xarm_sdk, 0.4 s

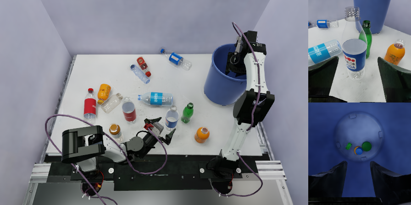R 454 -397 186, 43 -8 -90, -20 -98 0, 49. L 183 -47 156, 74 -66 11, -66 -75 -1, 82. Camera -174 15 951, 51 0 -86, -1 -100 0
right.set_servo_cartesian([454.0, -396.7, 186.1, -179.7, -25.8, -11.5])
right.set_gripper_position(460)
left.set_servo_cartesian([182.9, -47.2, 156.2, -5.2, -83.6, 143.5])
left.set_gripper_position(763)

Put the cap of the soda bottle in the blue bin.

right.set_servo_cartesian([427.9, -391.2, 327.3, -183.9, -40.2, -8.4])
right.set_gripper_position(462)
left.set_servo_cartesian([154.0, -17.4, 154.5, -55.1, -81.1, 193.1])
left.set_gripper_position(770)
